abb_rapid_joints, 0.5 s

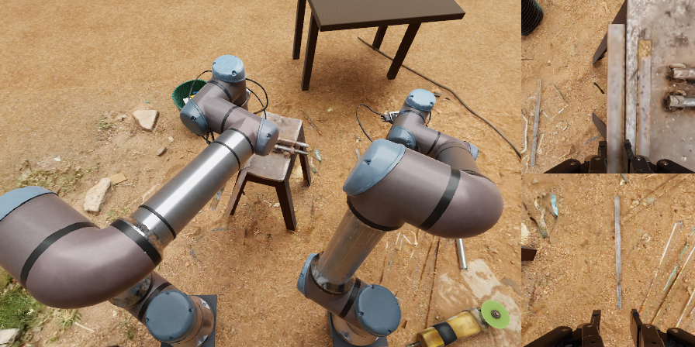R joints 57 -75 108 -125 -91 147, 530 -454 -105, 2 -4 -100, 0 -100 4, 33. L joints 56 -89 99 -102 -89 166, 493 94 56, 4 0 -100, -33 -94 -2, 19. Camera -83 31 806, 52 -1 -85, -3 -100 -1
T_ROB_R: MoveAbsJ [56.5,-74.9,107.6,-125.2,-91.1,147.5], vmax, fine, tool0;
T_ROB_R: g_MoveTo 33.3;
T_ROB_L: MoveAbsJ [56.0,-89.4,99.1,-102.2,-88.8,165.8], vmax, fine, tool0;
T_ROB_L: g_MoveTo 18.8;

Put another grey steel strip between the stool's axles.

T_ROB_R: MoveAbsJ [54.1,-66.3,107.7,-134.1,-91.1,142.7], vmax, fine, tool0;
T_ROB_R: g_MoveTo 33.7;
T_ROB_L: MoveAbsJ [54.8,-89.0,99.0,-102.4,-88.6,165.2], vmax, fine, tool0;
T_ROB_L: g_MoveTo 0.3;
